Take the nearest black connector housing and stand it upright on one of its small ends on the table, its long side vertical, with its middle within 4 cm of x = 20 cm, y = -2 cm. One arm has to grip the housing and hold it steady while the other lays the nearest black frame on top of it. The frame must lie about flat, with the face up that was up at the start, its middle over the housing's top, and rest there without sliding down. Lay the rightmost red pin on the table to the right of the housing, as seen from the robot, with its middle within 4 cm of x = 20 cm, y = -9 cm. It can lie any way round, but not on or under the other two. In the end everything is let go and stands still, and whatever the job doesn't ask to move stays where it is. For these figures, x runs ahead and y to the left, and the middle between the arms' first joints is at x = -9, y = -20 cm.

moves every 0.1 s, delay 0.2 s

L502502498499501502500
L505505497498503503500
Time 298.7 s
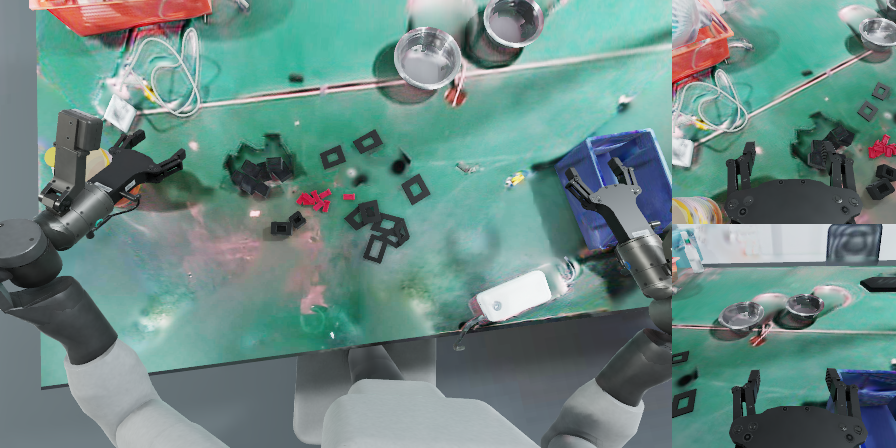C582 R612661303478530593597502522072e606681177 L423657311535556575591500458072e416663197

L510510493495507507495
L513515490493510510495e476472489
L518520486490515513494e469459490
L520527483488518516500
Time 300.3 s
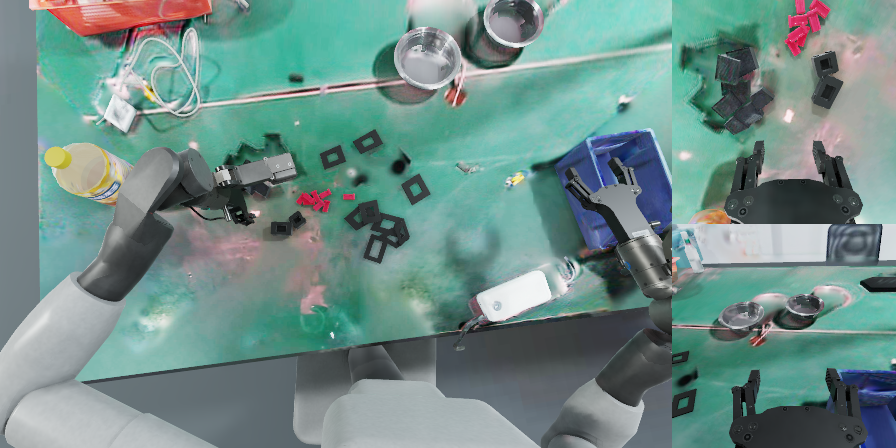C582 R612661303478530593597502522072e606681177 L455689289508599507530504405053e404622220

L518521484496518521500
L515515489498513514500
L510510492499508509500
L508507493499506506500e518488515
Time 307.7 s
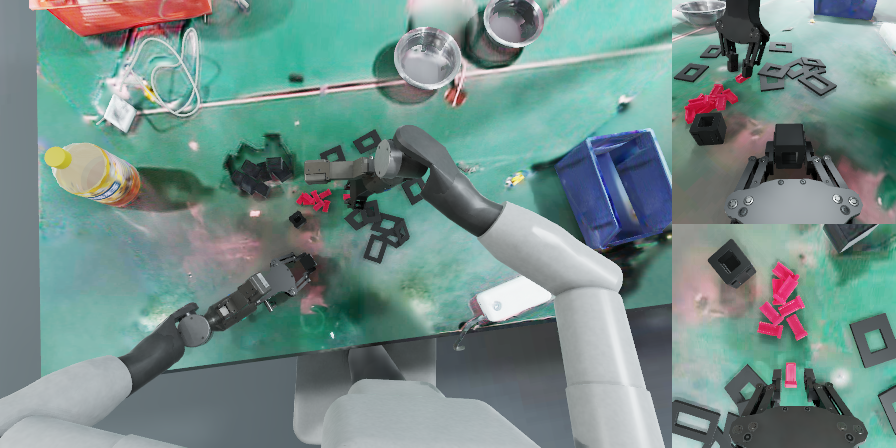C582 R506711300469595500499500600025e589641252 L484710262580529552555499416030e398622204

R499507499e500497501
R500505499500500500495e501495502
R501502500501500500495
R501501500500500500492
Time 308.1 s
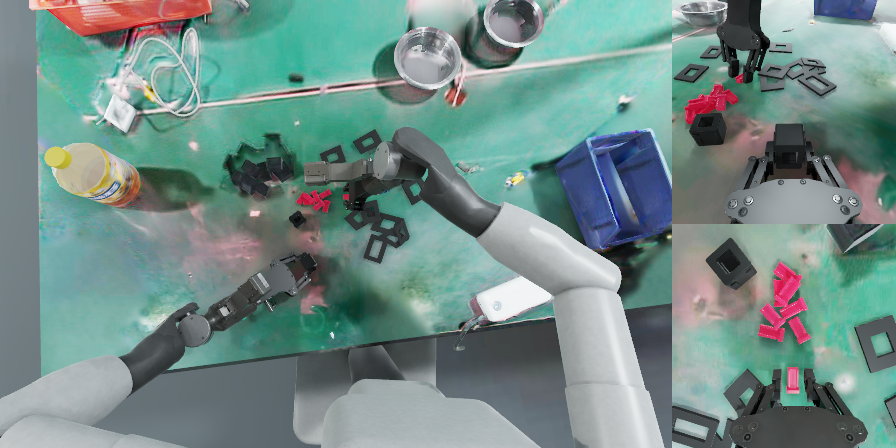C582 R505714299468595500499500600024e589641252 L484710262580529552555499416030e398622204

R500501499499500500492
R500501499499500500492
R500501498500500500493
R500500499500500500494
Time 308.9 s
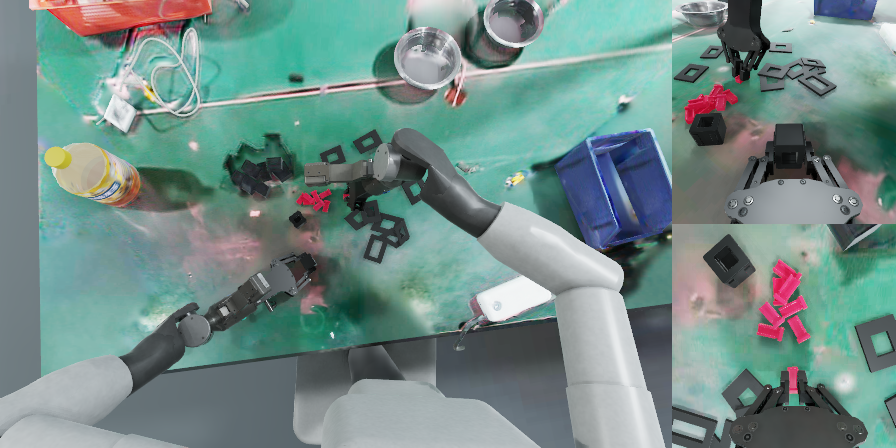C582 R506714300469595500499499600009e589641252 L484710262580529552555499416030e398622204

R500489499500499500506
R499480494500498500500
R498474489500497500500
R495477477500495500500
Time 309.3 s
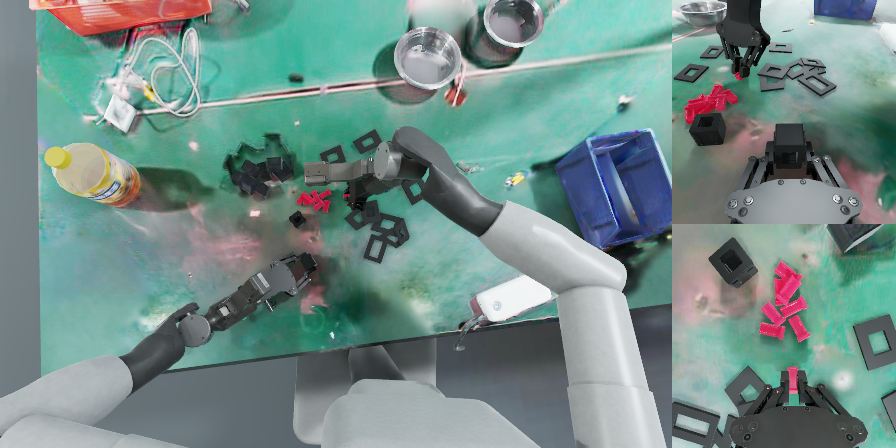C582 R506711299469595500498500600009e590639253 L484710262580529552555499416030e398622204

R494483466500494501500
R492493452500492501500
R491500446500491500500e513503496
R491505445500491500500e509506496
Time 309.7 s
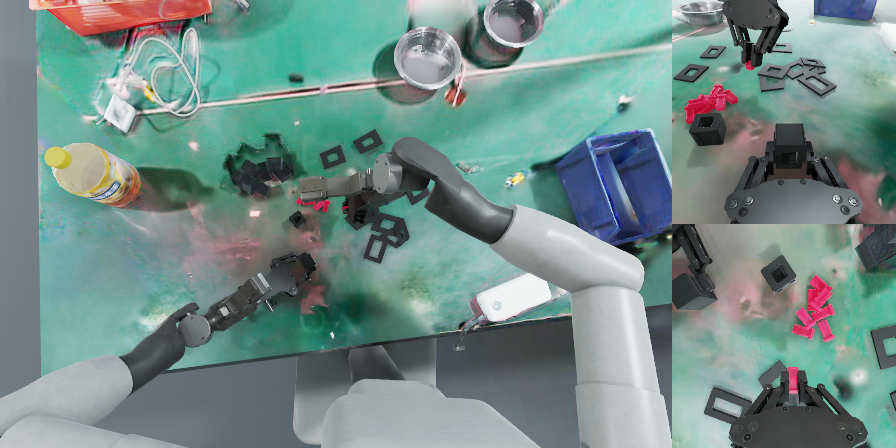C582 R505704288469595497491500600009e594637253 L484710262580529552555499416030e398622204

R493508448501491500500
R494514458500494500500
R495519468500495500500
R498519483
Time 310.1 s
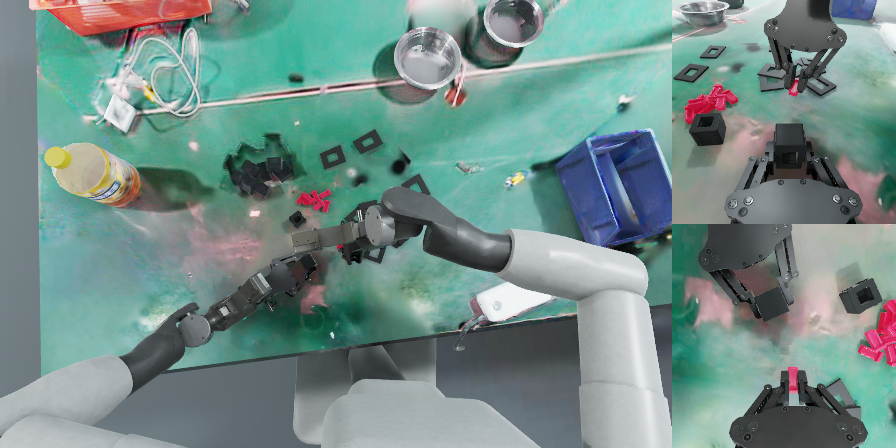C582 R501706268469595494480500598009e597640251 L484710262580529552555499416030e398622204

R499517490
R500511497
R500507499
R500503501
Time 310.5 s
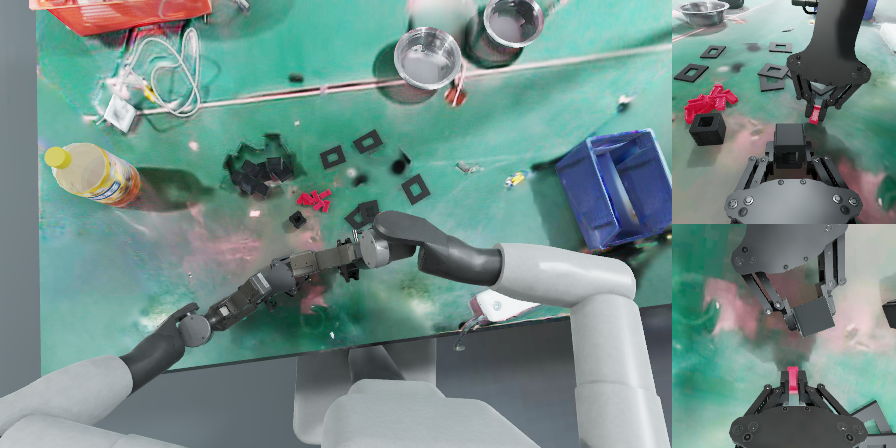C582 R501713261470595493477500597009e597645249 L484710262580529552555499416030e398622204

hold
hold
hold
R500500501501500500514
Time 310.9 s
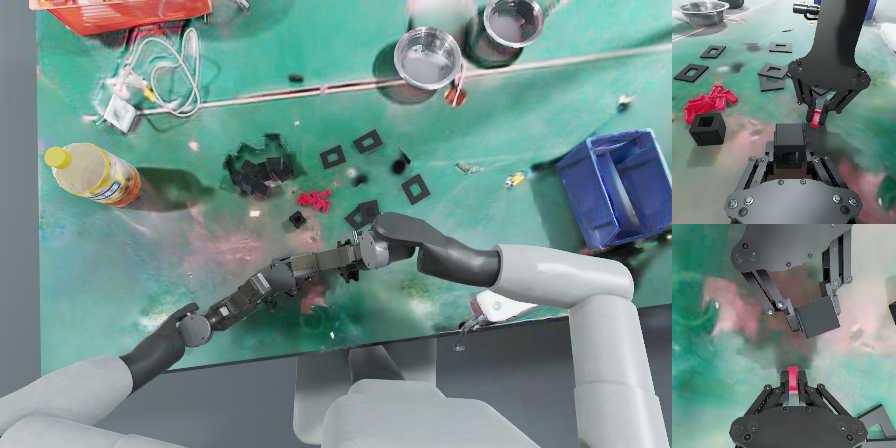C582 R501714261470595492477500597009e597646248 L484710262580529552555499416030e398622204

R500500501500500500513
R500499500500500500510
hold
R501495499
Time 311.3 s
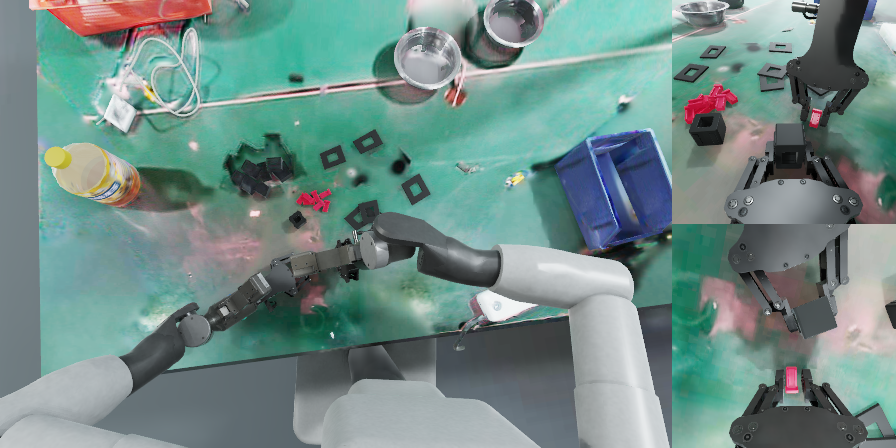C582 R500714261469595493477499597020e597646248 L484710262580529552555499416030e398622204

R502491500
R504486502500495501509
R506482504500491501508
R512485507500485500512e507469511
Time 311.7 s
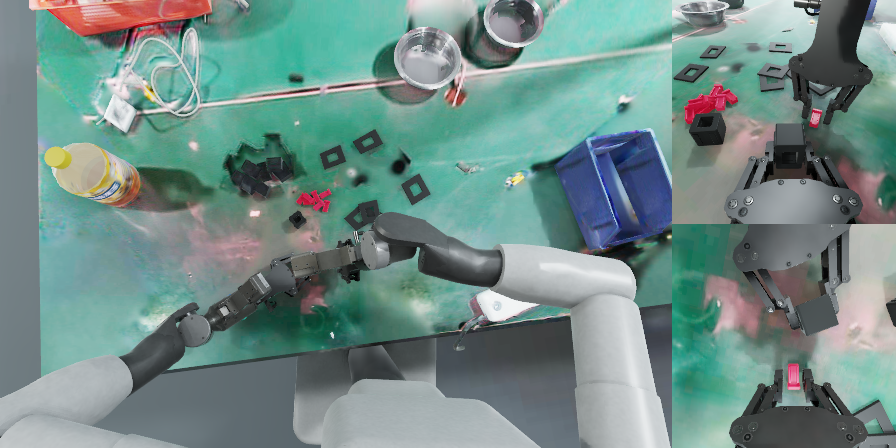C582 R501712261470595492476500597023e598644249 L484710262580529552555499416030e398622204

R516488509500480500508
R521493513501477500511
R521495513501475500507
R522497513500475500511
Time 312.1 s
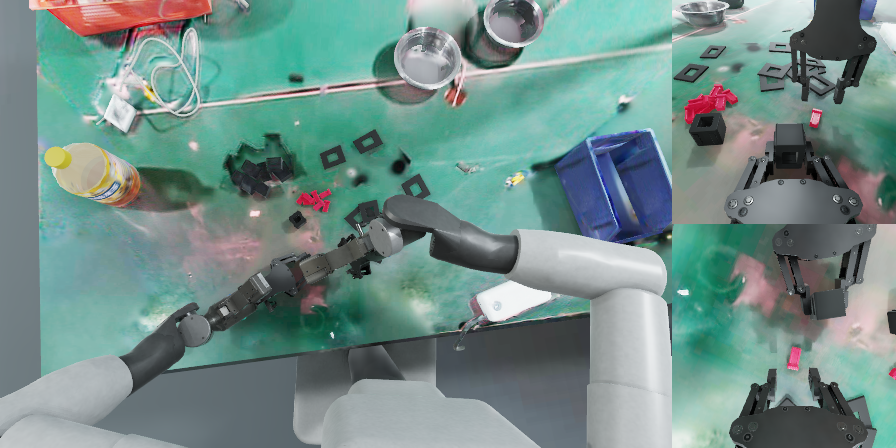C582 R506707262471594484452500588037e600634252 L484710262580529552555499416030e398622204

R521497513500475500507e496474507
R521497513500475500510e493473507
R521497513501475500507
R519497511500479500505
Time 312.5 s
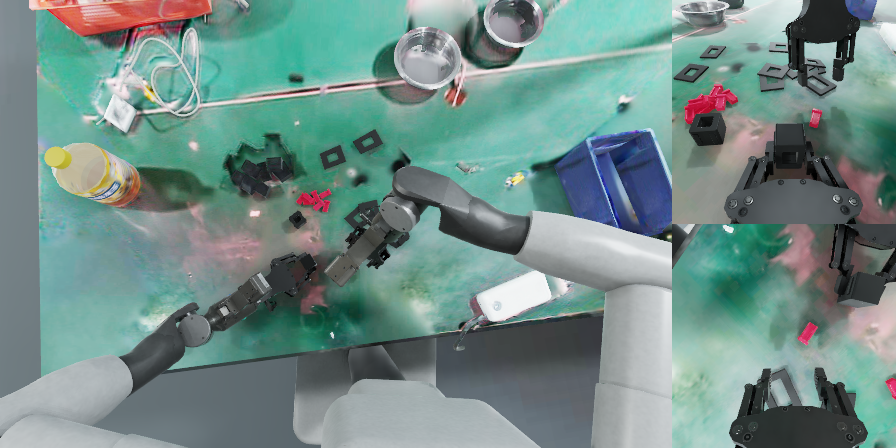C582 R514706266478594473423500564049e600626255 L484710262580529552555499416030e398622204

R515497509500481500500
R510498508501487500500e491481504
R506498506501492500500e491477504
R505498505501496499500
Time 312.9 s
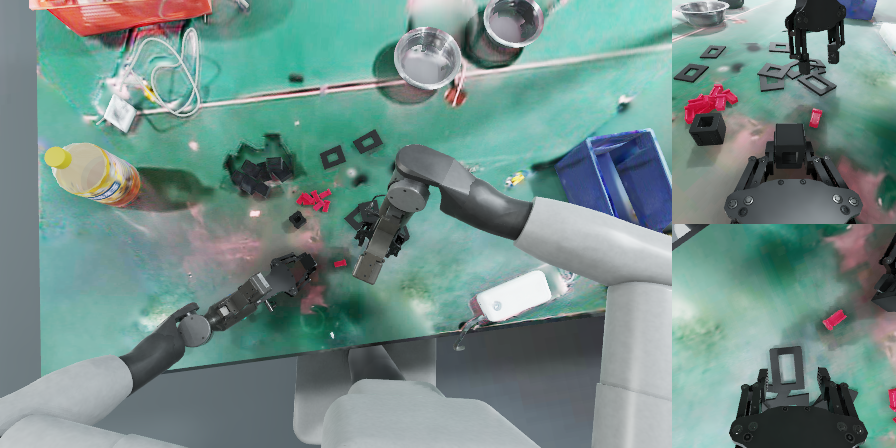C582 R520705269486594468408500538054e597621256 L484710262580529552555499416030e398622204

R501499503
hold
hold
hold
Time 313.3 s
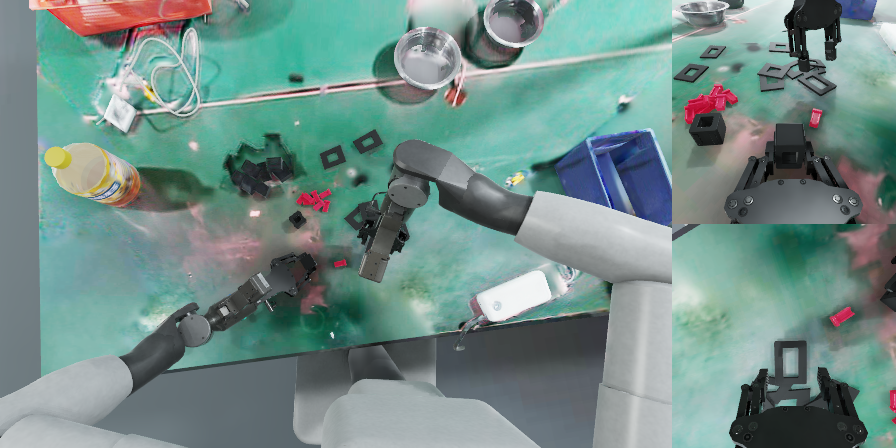C582 R522705270489594468406500533054e595617257 L484710262580529552555499416030e398622204

hold
R500503499
R500509497
R500513496
R500512496e493491502
R500510497e492487502
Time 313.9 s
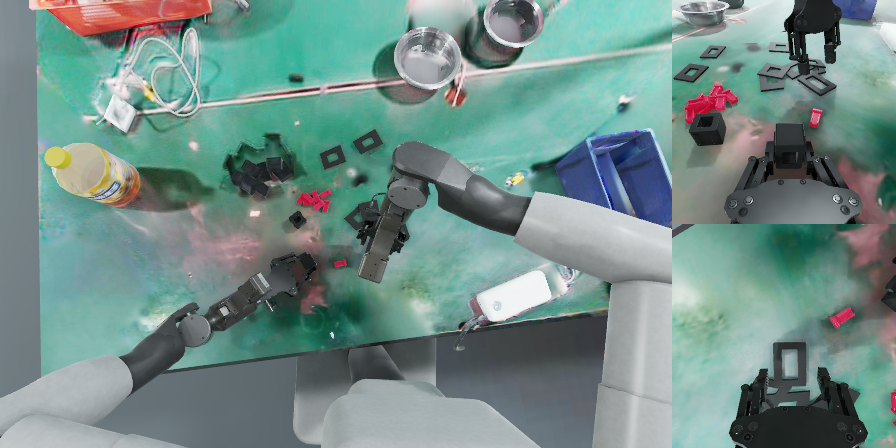C582 R522707270488594468406500533054e595617257 L484710262580529552555499416030e398622204

R503508500
R502508500
R499505499
R500506499e494494501
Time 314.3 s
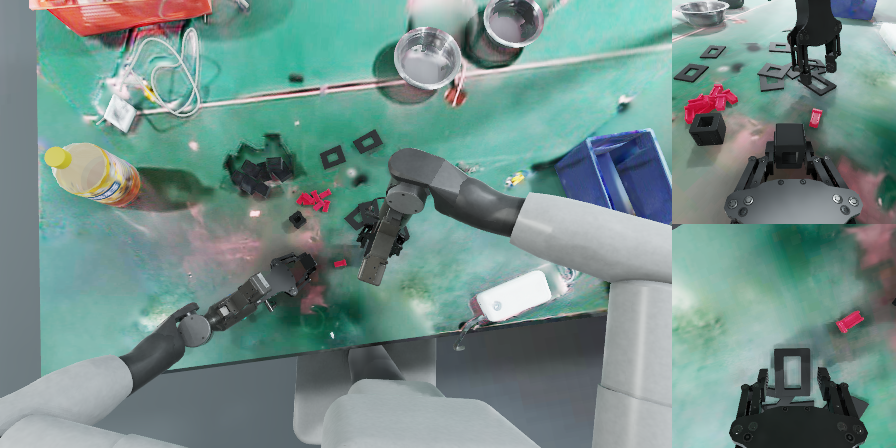C582 R522710269488594468406500533054e593614257 L484710262580529552555499416030e398622204

R499507499e494493501
R501505501
R501502500500500500492
R500500500500500501492
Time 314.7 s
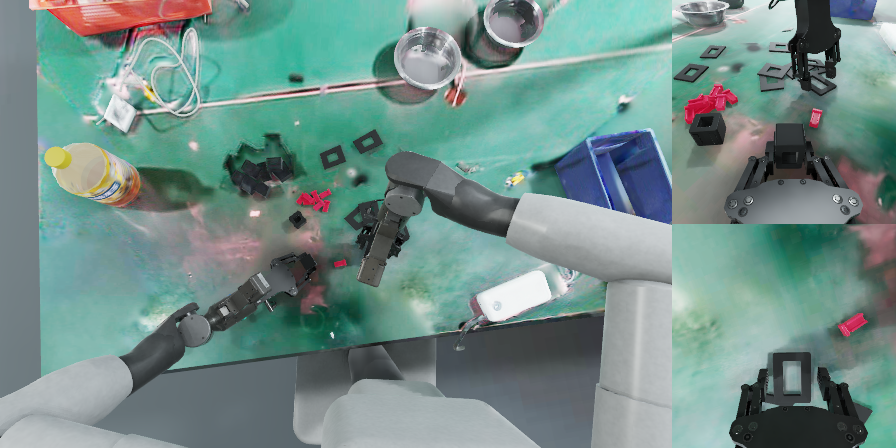C582 R522713268489594468406500533054e591614257 L484710262580529552555499416030e398622204

R500500500500500501484
R500500500500500500484
R500500500500500500484
R500500500500500500484
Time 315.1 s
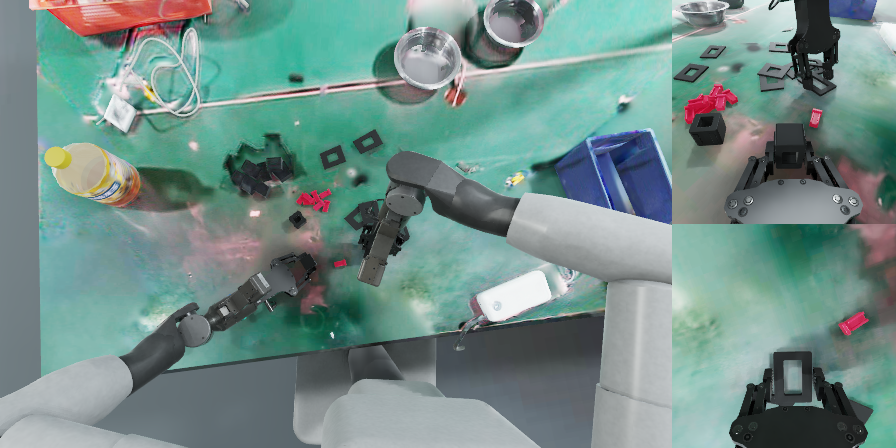C582 R522713268488594468406499533043e592614257 L484710262580529552555499416030e398622204

R500500500500500500492
R500500500500500500492
R500500500500500500492
hold
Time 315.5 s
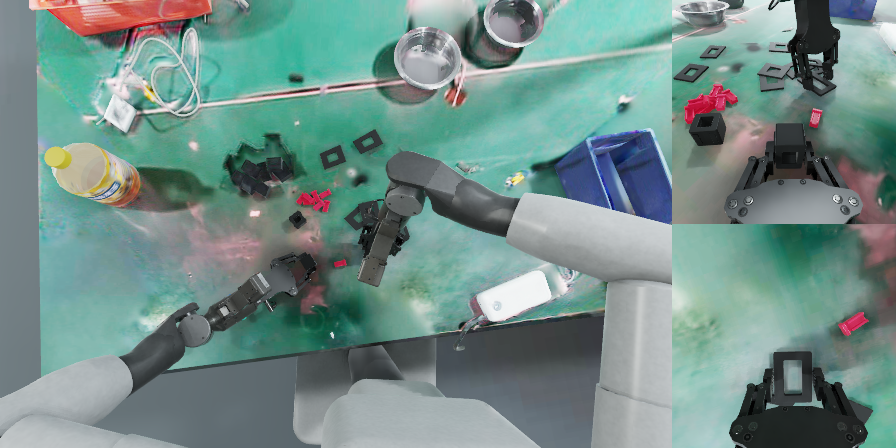C582 R522713268488594468406499533043e591614257 L484710262580529552555499416030e398622204

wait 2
R499496500500501500490
R498491501500502500490
R494483501500507500490
R490478501500512500490
R485480499500517500490
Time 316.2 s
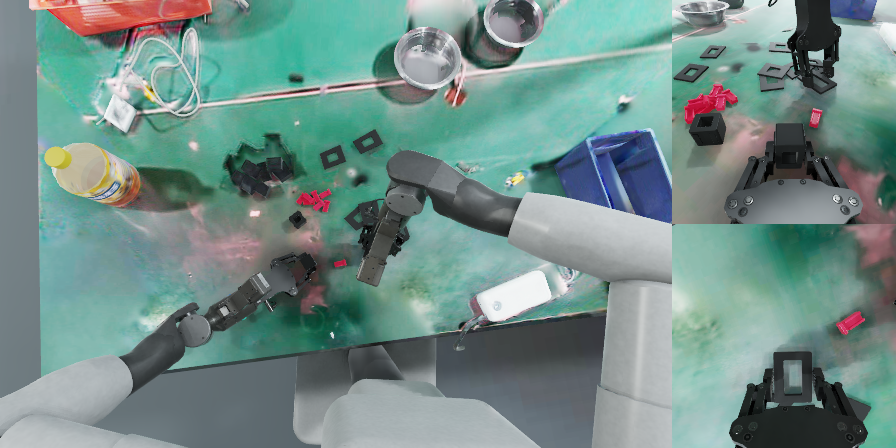C582 R521711268487594468407500536043e592612257 L484710262580529552555499416030e398622204

R482483498500521500490e505487498
R480486496500523501490e506491498
R481489496501525500490
R480490495500525501490
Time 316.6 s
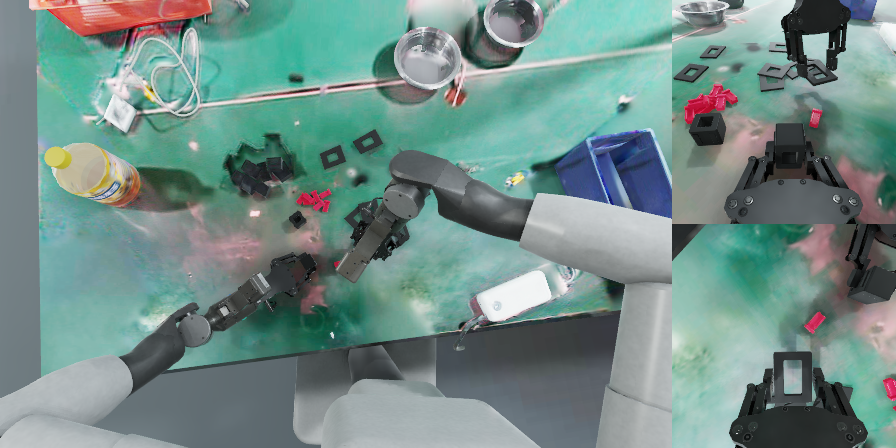C582 R516705268481594471418500557043e594609257 L484710262580529552555499416030e398622204

R478489494500524501490
R478489495500525501490
R478489494500525501490
R478490494500525501490e504525500
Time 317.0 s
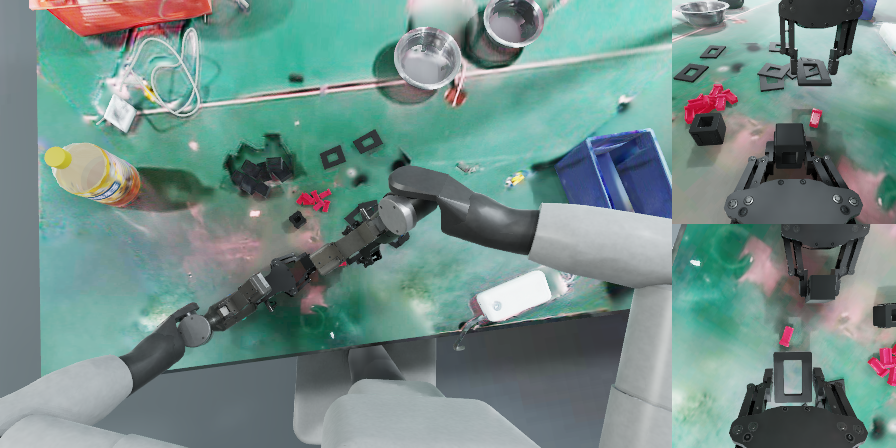C582 R507700267471594483448500586043e597609256 L484710262580529552555499416030e398622204

R477490493500524501490e500532500
R474492492499525502490
R472494492499525502490
R469498490499524502490
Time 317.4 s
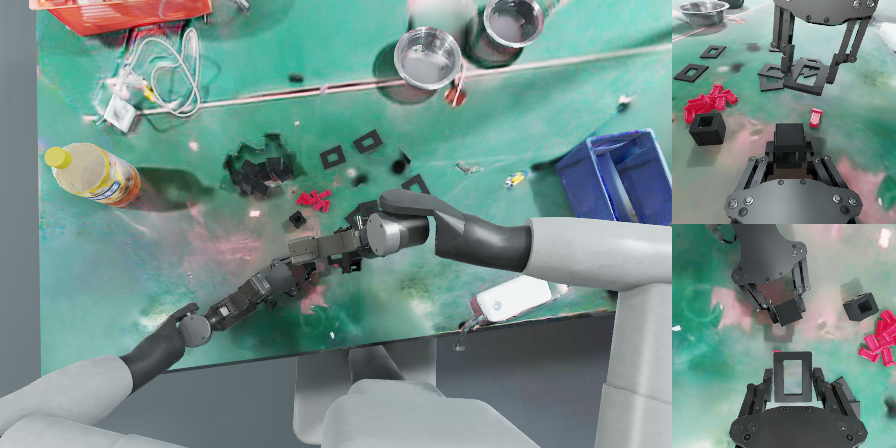C582 R500697266467594496484499599043e597618256 L484710262580529552555499416030e398622204

R468500491499523501490e473512502
R474503495500521500490
R477505495500519499490e474498503
R482505495499512500490e480486505
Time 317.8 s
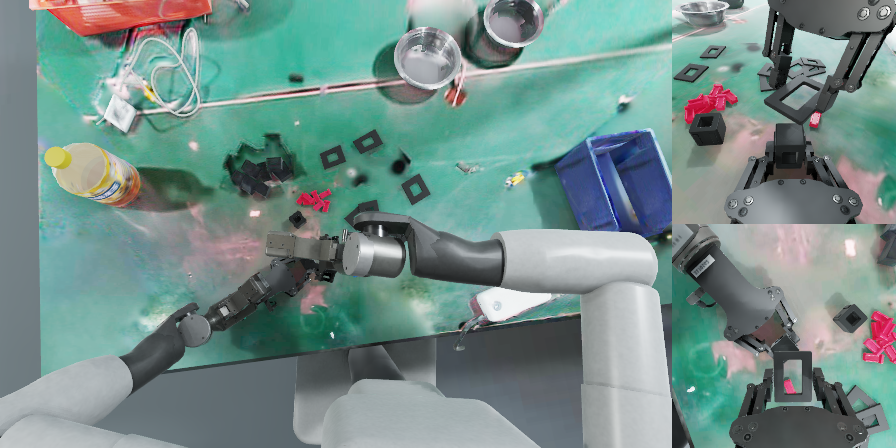C582 R489696263465594505515500599043e591628256 L484710262580529552555499416030e398622204

R493504500502504498490
R499503502
Re498494501
Re500494501
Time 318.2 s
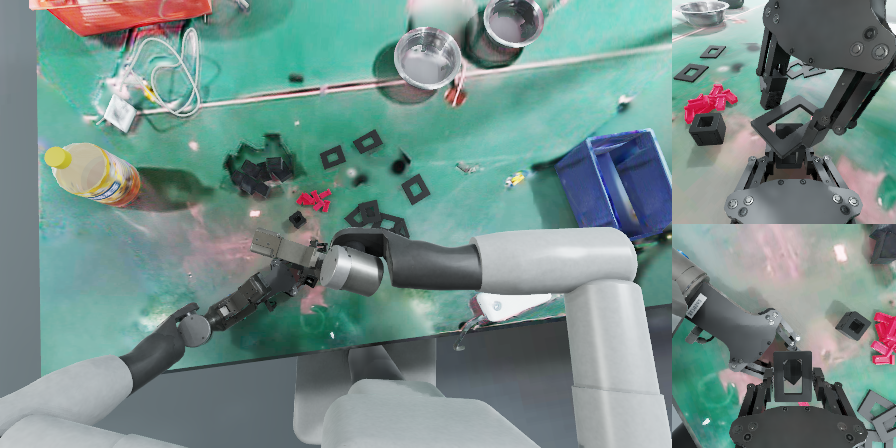C582 R483698261467594510529500596043e584627257 L484710262580529552555499416030e398622204

hold
hold
hold
R500503500
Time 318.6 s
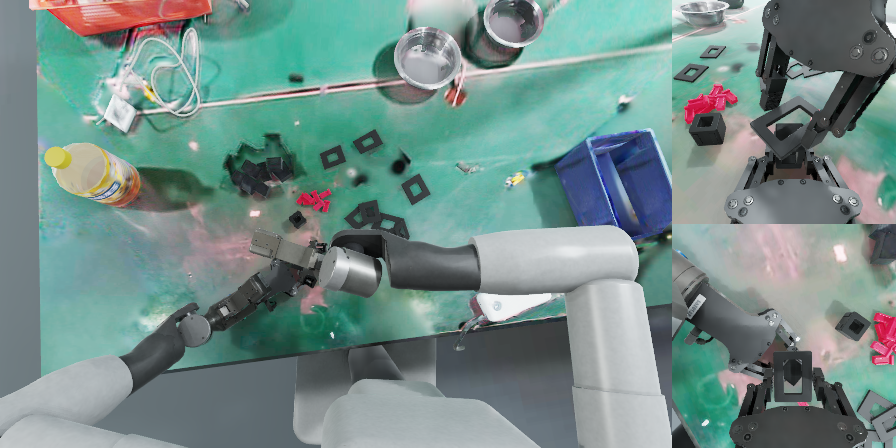C582 R483698262467594511529499596043e584625257 L484710262580529552555499416030e398622204

R501506500
R501507501e499489502
R501507501e499486502
R502507503
R501505501
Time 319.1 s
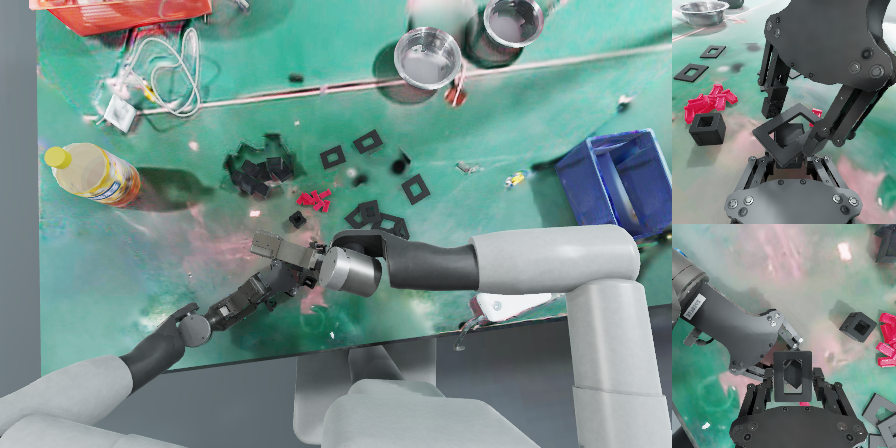C582 R483700261467594510529500596043e583624257 L484710262580529552555499416030e398622204

R500502501
Re500493501
Re500493501
R502501500
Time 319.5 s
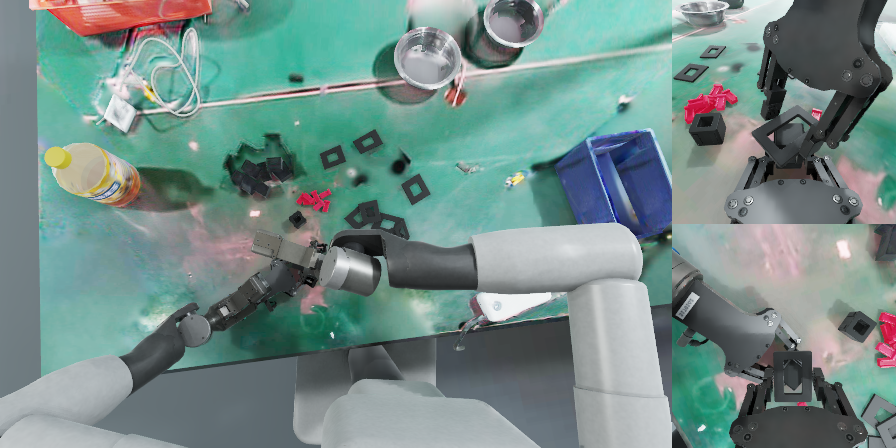C582 R483701262467594510529500596043e583622258 L484710262580529552555499416030e398622204

hold
hold
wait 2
R501501500500500500514
R501501500500500500513
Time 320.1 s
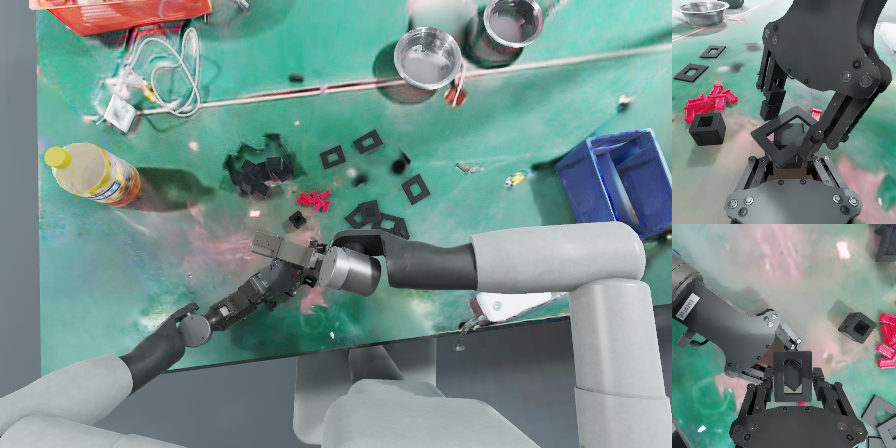C582 R483701262467594511529499596043e583621258 L484710262580529552555499416030e398622204

R500500500500500500510
R498498500
R498498500
R498499500
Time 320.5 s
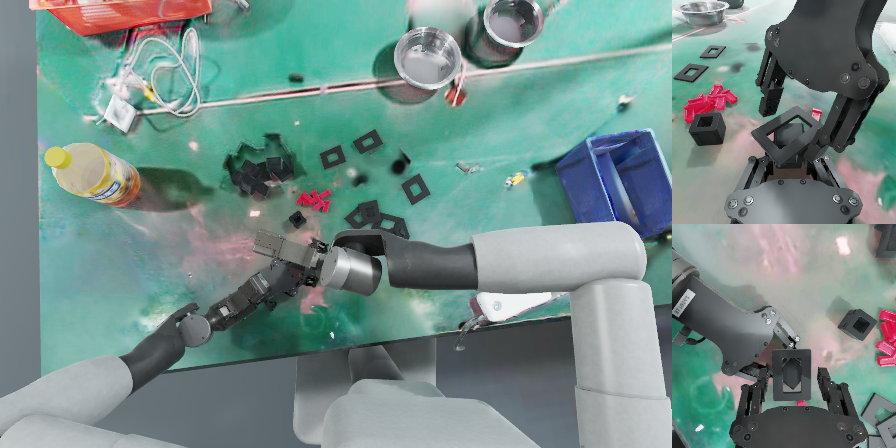C582 R484702262468594511529499596055e583621258 L484710262580529552555499416030e398622204

R498499500
R500495500
R502491500
R507481498501500504500 L500500500500500500516
R511473497502500508500 L500500500500500500516
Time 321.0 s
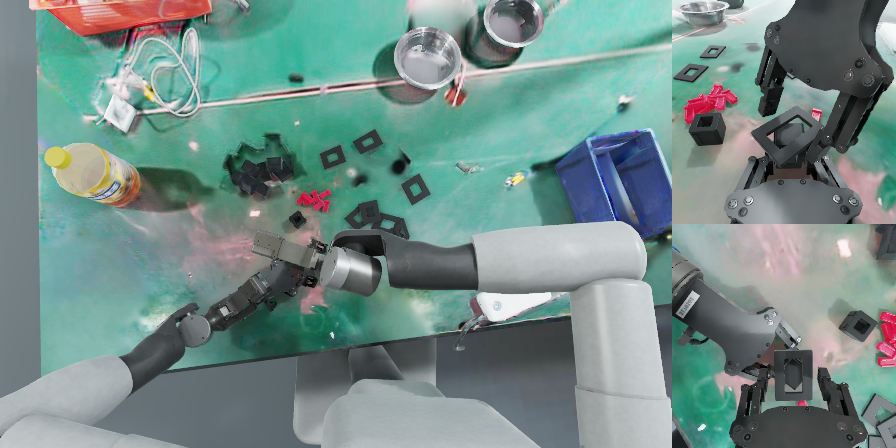C582 R484701262467594510529500596055e584620258 L484710262580529552555499416030e398622204

R514467497504500511500e539485496 L500499501501500500511
R514466496505500513500e543488492 L502494504
R512475496503500510500 L501495504
R509484495502500506500 L501497502
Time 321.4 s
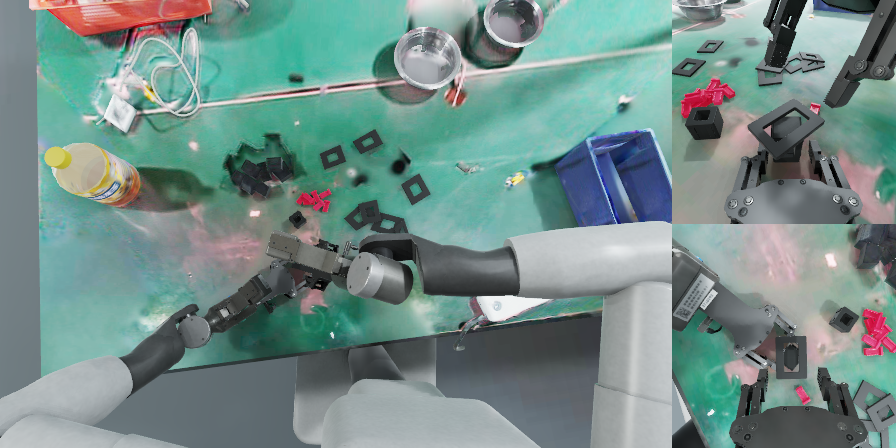C582 R488690261456589514529500596055e594617257 L484711261580530552554499416045e398622204

R504492498501500503500 L501498501
R501497500
L496498497
L491498494
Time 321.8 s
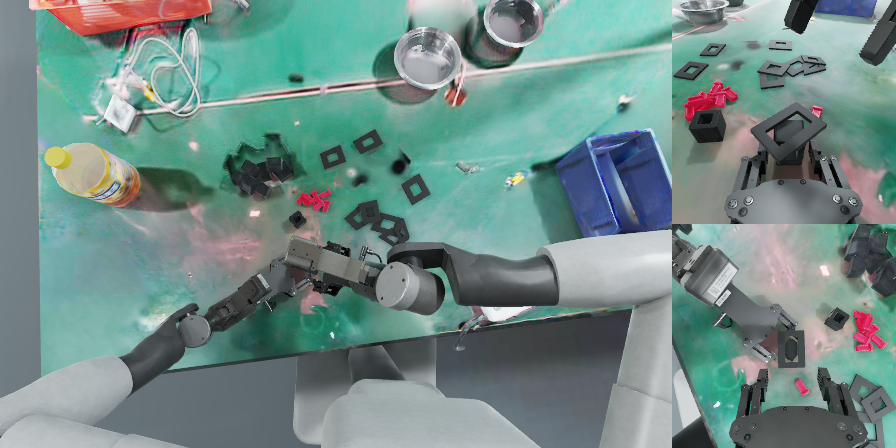C582 R491684259449585516529500596055e603616255 L484711262580529552555500416045e398622204

L479497488
L471496482
L468490482
L472484484
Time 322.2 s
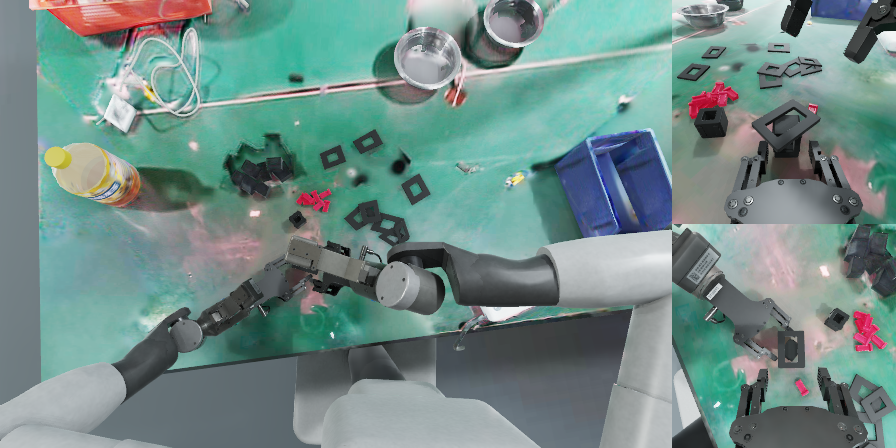C582 R491684260449585516529500596055e603616255 L480708258581528552554500416045e397620200

L482482491
L489483496
L495490499
L497497500
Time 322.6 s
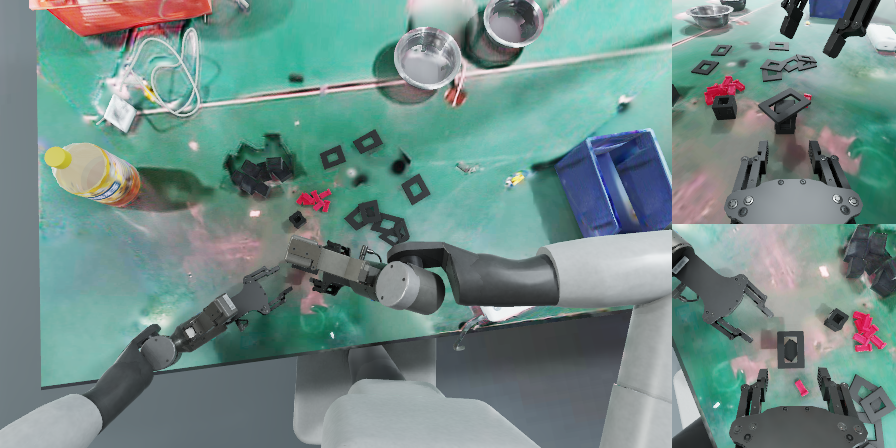C582 R491684260449585516529500596055e603616255 L471703253581529552554500416045e396613189

hold
hold
hold
hold
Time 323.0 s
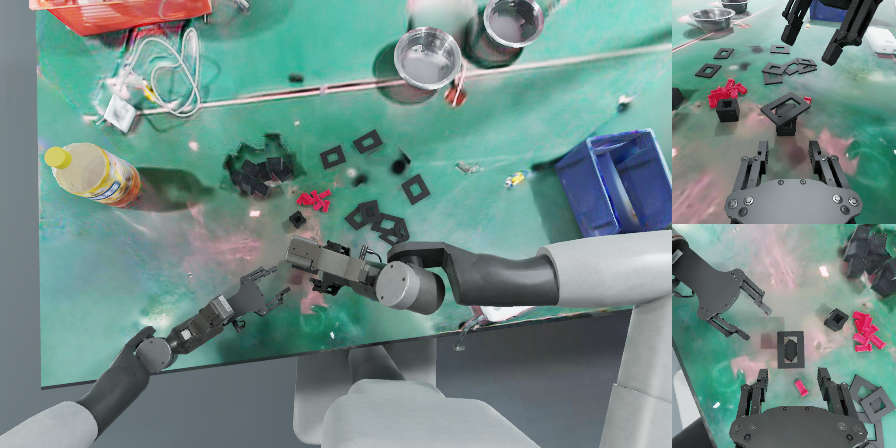C582 R491684260449585516529500596055e603616255 L470701252580529552554500416045e396612187

hold
hold
hold
hold
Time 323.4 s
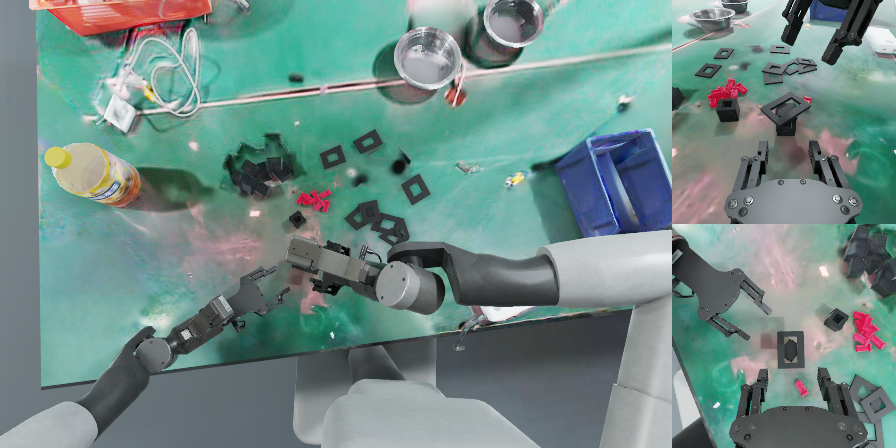C582 R491684260449585516529500596055e603616255 L470701252580529552554500416045e396612187

hold
hold
hold
hold
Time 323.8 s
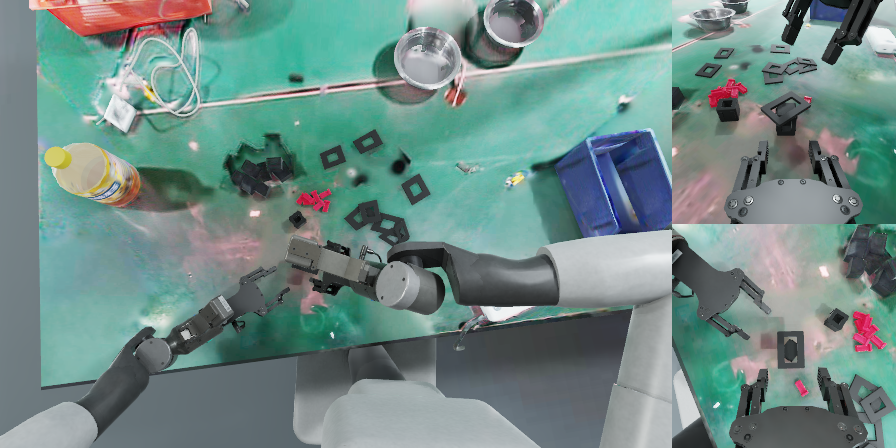C582 R491684260449585516529500596055e603616255 L470701252580529552554500416045e396612187

done
